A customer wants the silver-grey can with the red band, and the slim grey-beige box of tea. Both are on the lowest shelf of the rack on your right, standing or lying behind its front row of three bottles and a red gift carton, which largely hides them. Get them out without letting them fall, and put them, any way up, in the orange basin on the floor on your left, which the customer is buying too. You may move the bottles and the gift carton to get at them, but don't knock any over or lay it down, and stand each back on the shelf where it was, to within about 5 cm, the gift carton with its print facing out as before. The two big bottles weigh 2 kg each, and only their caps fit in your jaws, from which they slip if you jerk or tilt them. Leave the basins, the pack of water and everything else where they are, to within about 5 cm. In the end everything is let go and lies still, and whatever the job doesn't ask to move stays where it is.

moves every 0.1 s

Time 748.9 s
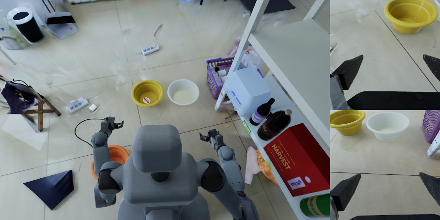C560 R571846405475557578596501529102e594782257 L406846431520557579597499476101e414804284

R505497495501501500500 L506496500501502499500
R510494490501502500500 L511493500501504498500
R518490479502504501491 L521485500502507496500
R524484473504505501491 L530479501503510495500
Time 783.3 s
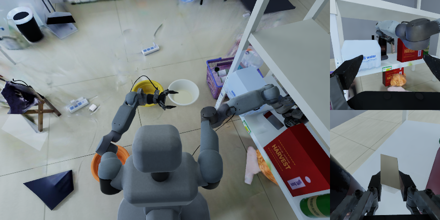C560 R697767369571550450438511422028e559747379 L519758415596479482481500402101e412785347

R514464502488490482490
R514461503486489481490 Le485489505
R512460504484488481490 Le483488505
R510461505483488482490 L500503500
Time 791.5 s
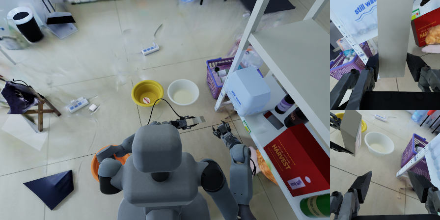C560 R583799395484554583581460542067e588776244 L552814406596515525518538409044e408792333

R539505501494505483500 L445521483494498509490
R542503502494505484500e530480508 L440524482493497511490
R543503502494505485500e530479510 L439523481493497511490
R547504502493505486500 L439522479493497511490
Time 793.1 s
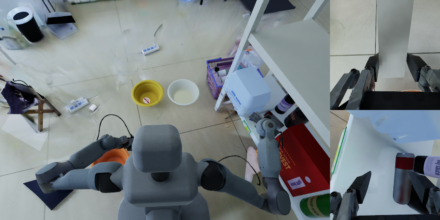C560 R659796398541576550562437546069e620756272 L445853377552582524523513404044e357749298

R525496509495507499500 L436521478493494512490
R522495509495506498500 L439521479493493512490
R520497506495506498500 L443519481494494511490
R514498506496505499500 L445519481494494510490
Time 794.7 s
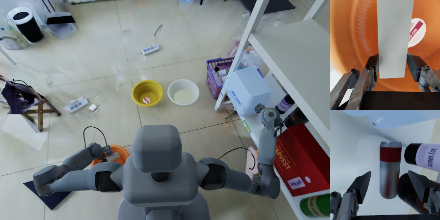C560 R670793401548579538566439544069e619766290 L382884360499600508543507410044e356747294

Re497505504 L498502500
hold
hold
hold
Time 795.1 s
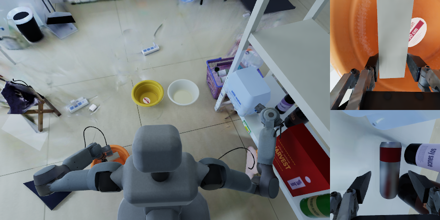C560 R670793402548579538566439544069e619767290 L382884360499600508543507410044e356748294

hold
hold
hold
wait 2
L500506496501500499490
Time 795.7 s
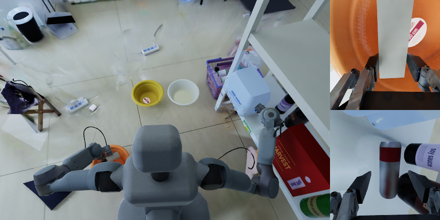C560 R670793401548579538566439544069e619767291 L382884360499600508544508410044e356748294

L501512493
R504505504499501501500 L502519487
R507511507498501502500 L505523488500500498490
R511516508497501503500 L503522490
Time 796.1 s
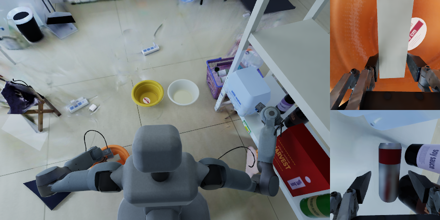C560 R671796403547581536567441545069e619766293 L383892357501600509544508411044e357751294

R512518509497501503500 L500520493
R513518509497501503500 L501518497
R513519509497501504500 L501518497
R511515507497502503500e499501516 L500514499
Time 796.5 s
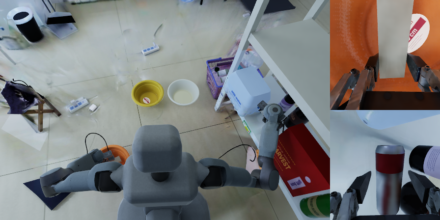C560 R676802407543584533570446546069e620765299 L383899355501600509544507411044e359756294

R508511504498501502500 L500511500
R503507503499500501460 L500506501500501500521
R501503500500501501460 L500503500500501500521
R500501500500500500460 L501501500500500499518
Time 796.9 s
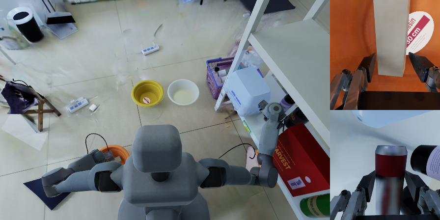C560 R678804408542585532571447546052e620766302 L383901355501600509544508410061e360758294

R500501500500500500460 L502501500500500499506
R500501500500500500460
R500501500500500500460 L502500499
hold
R500494499 L501494499
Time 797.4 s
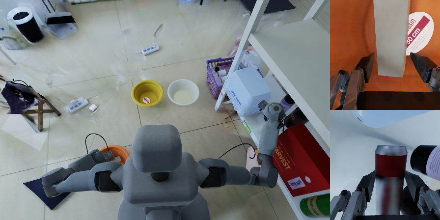C560 R677804408542585532571447546052e620765302 L383901355502600509544507410064e360757294

R500487499 L501488499
R501484500 L500483500
R502483502 L501480500
R501489502 L501484500
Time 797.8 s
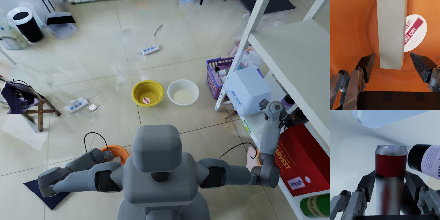C560 R677801408542585531571448547052e621763302 L383894356502600509544508410064e358753294

R501493502 L501489500
R501497501 L501495499
R501497501 L500498499
R501497501
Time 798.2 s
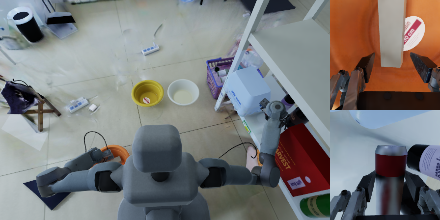C560 R677800408542585531571448547052e621763302 L383892356502600509544507410064e357751293

R501497501
R501497501
R501498500
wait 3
R495499497 L500493500
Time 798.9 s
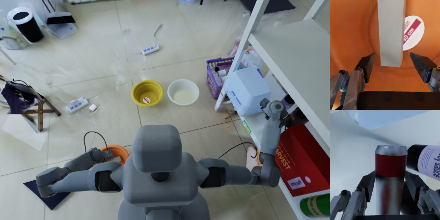C560 R677799408542585532571447546052e621763302 L383892355502600509544507410064e357750293

R490498494500499502490 L500485500
R484496492501498503490 L505475502
R481496491501498503490 L511468503501499498500
R476495490501497504490 L535470508502498492500
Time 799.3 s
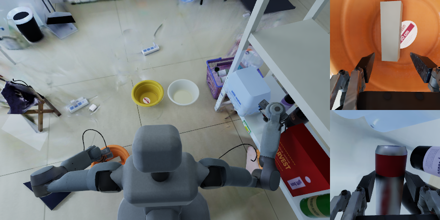C560 R671798405538586533572450547052e621764298 L386881356504599509546506411064e355743293

R473494489501496504490e501498480 L553475512503496488500
R469492488502495505490e501497477 L564476514503496486506
R468491486502495506490 L562476515503496486506
R465490486503495507490 L558477516503496486506
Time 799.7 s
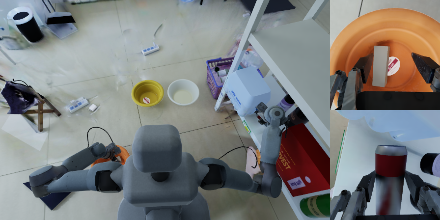C560 R657794400528588538573455551052e620764290 L411871361523596513553499415069e355743292

R464491487504494509490 L555479514503496487500
R464491488504494510490 L553479514503496488500
R464492489504494510490e499494477 L556478513502497488500
R461494491505494511490 L560475514503497487505
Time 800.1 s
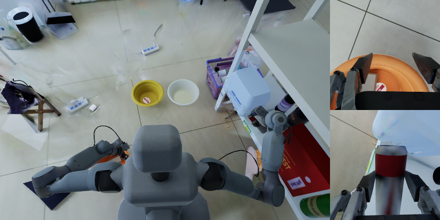C560 R641791396510588546575463555052e620763281 L433863366539590518557492418072e356748293

R461496493505495512490 L564472517504496485505
R457499498507495513490e490510484 L565472516503497485506
R456500501508496513490e489511483 L564472516502497486500
R455503501508497514490 L564470518503497486505
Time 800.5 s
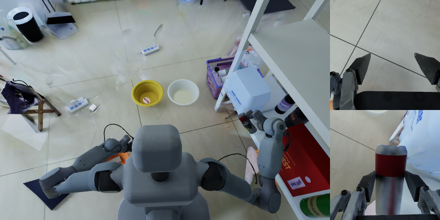C560 R623790395490583555578472557052e615768275 L459852372556580523558482421078e361759294

R454502504509497515490 L564469518503497486500
R453501507509498515490e481519487 L564470516502498487505
R452501507509499515490e482514484 L564469517503498487500e520531516
R453504504508500514490 L563468517503498487500e521529520
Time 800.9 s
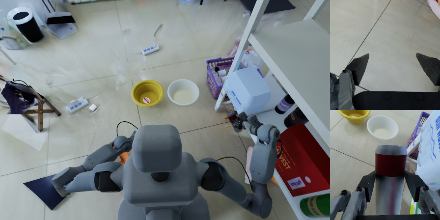C560 R604790398472570565582482555052e606777270 L485839378569567528557473423083e369773298

R453504504508501515490 L562470514502500488500
R452499506508502514490e472521488 L563469514503500489500
R453498506508502513490e473517486 L562470515503499489500
R454501503506502511490 L563470514503499487500e531525524
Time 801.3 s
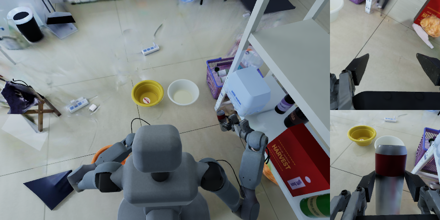C560 R586790401463556574586492550052e594786266 L512826383579553530552466422084e382786304

R455500504506503510490 L562471515504499486500e530521525
R458496505507502509490 L559473514506499486500
R461496505507502509490e470512490 L558474512507498485500
R469498504506501507490e476507488 L551478510506497485500
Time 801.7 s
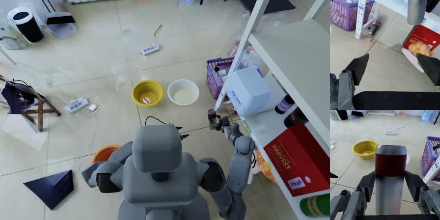C560 R571789403460544580589498545052e580793263 L536813389588530536546462420084e395795311

R472502501505500506490 L546481508505497485500
R480502502506501506490 L538486506504498488500
R484503501505500505490e489498487 L533489504504499490500
R491502500502500502490e504492488 L526491503504498491500
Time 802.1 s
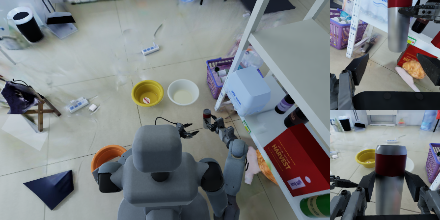C560 R565790404459535584590501544052e573795259 L551806391591511541542460418084e407801311

R496503498 L522494501502498493500
R497500499 L515497500501499496500
R497499500 L510497501501500497500
R497499500e509494495 L505500501
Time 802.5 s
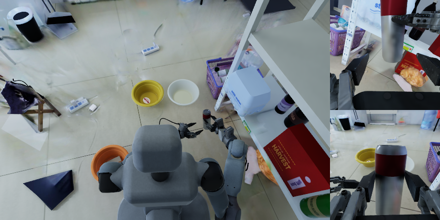C560 R564790404459536584590501544052e574794258 L556804391591505542540459418084e412803311

R497499500e508494495 L503501500
R498501499
hold
hold
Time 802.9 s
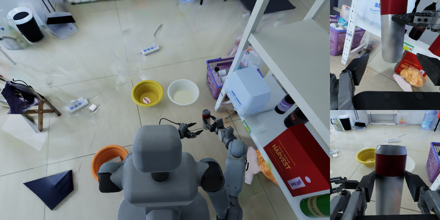C560 R564791404458536584590501544052e576793257 L557804391591505542540459418084e413803311

hold
hold
hold
hold
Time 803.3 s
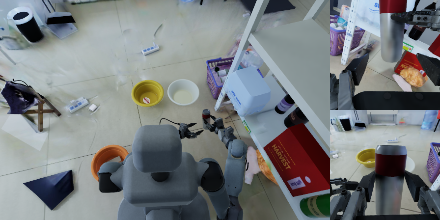C560 R564790404458535584590501544052e576792257 L557804391591504542540459418084e414803311

hold
L506501503
L513502506
L520502509501500501500
L524504512
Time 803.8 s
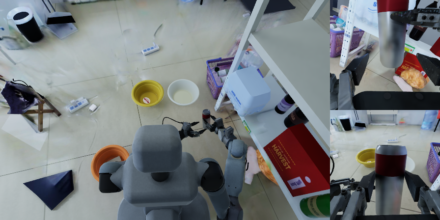C560 R564790404458535584590501544052e576792257 L563804394591504542540460418084e419804314

L524504511
L522505511501500501500
L515504508e509496518
L510504506e502495517
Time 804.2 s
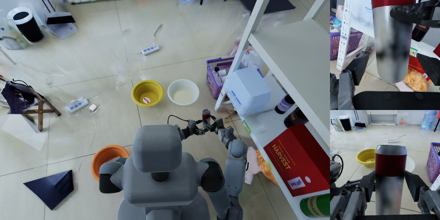C560 R564790404458535584590501544052e576792257 L572805397591504542540461417084e425804320

L504504503500500501460
L501502501500500501460
L500500500500500500460
L500500500500500500460
